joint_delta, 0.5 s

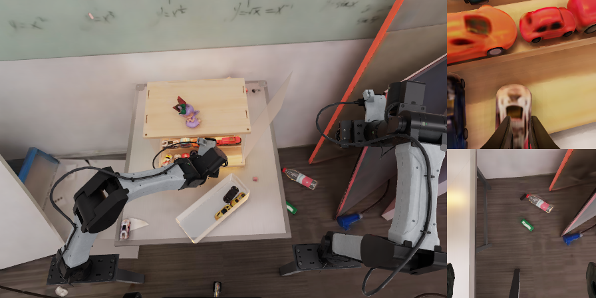R joints -12 77 98 -84 -6 -10, 275 -433 321, 48 0 -88, -1 -100 0, 98. L joints -58 127 89 -20 -27 -39, 346 -17 49, 63 -16 -76, -20 -98 4, 15. Camera -93 -42 956, 47 -3 -88, -5 -100 1

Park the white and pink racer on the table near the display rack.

R500500500500500500501 L499474487486511494499
